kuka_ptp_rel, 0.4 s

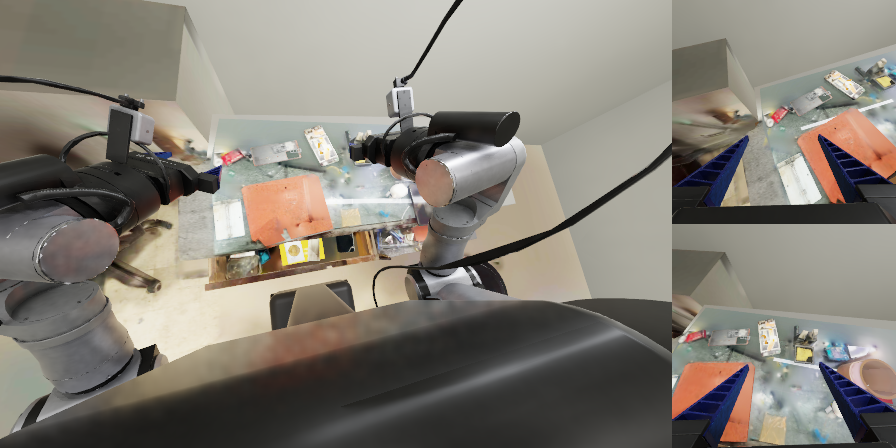R joints -13 -12 0 -140 -13 97 -82, 415 -196 221, 72 13 -68, 14 -99 -3, 103. L joints 0 19 8 -139 30 81 98, 397 215 205, 72 -25 -64, -35 -93 -4, 103. Camera 136 10 628, 18 -20 -96, -16 -97 17

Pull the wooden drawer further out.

R: PTP_REL {A1 -3.23, A2 -3.06, A3 7.37, A4 0.40, A5 -0.13, A6 10.18, A7 10.15}
R: GRIP(96.8)
L: PTP_REL {A1 7.48, A2 7.17, A3 3.25, A4 0.44, A5 14.82, A6 -1.29, A7 11.32}
